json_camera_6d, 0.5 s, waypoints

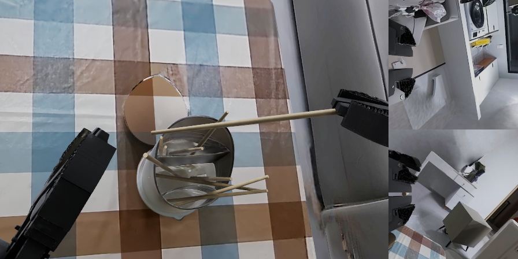R 152 -20 433, -95 -30 -11, 1 -36 93, 5. L -84 12 372, 52 -85 11, 31 6 -95, 19. Camera 709, 30 -27 -92
{"right": {"position": [0.152, -0.020, 0.433], "rotation": [0.319, -0.881, -0.349, 0.010, -0.365, 0.931], "gripper": 0.005}, "left": {"position": [-0.084, 0.012, 0.372], "rotation": [-0.796, -0.531, -0.292, 0.307, 0.062, -0.950], "gripper": 0.019}}

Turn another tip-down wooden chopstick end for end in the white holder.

{"right": {"position": [0.139, -0.022, 0.439], "rotation": [0.425, -0.884, -0.196, -0.178, -0.294, 0.939], "gripper": 0.000}, "left": {"position": [-0.070, 0.010, 0.376], "rotation": [-0.797, -0.530, -0.291, 0.305, 0.064, -0.950], "gripper": 0.019}}
